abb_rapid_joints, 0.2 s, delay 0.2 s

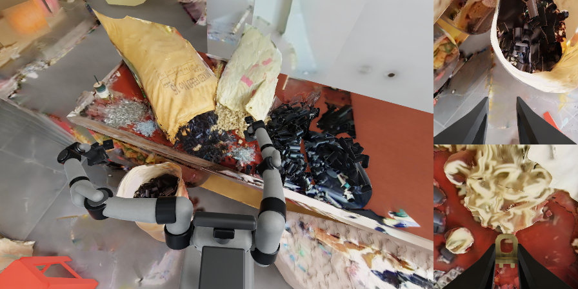R joints -64 3 -44 -28 44 55 -14, 624 -136 29, 33 13 -93, 35 -94 -1, 20. L joints -58 87 -55 -57 27 -19 -85, 331 589 176, 15 -31 -94, -90 -43 0, 27. Camera -163 20 1174, 53 3 -85, 7 -100 1
T_ROB_R: MoveAbsJ [-64.2,2.7,-43.6,-28.4,44.4,55.4,-14.4], vmax, fine, tool0;
T_ROB_R: g_MoveTo 20.5;
T_ROB_L: MoveAbsJ [-57.7,86.8,-54.8,-57.0,27.2,-19.5,-84.5], vmax, fine, tool0;
T_ROB_L: g_MoveTo 26.8;

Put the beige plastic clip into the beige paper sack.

T_ROB_R: MoveAbsJ [-70.5,15.8,-62.8,-56.5,84.8,56.7,9.3], vmax, fine, tool0;
T_ROB_R: g_MoveTo 16.5;
T_ROB_L: g_MoveTo 26.5;
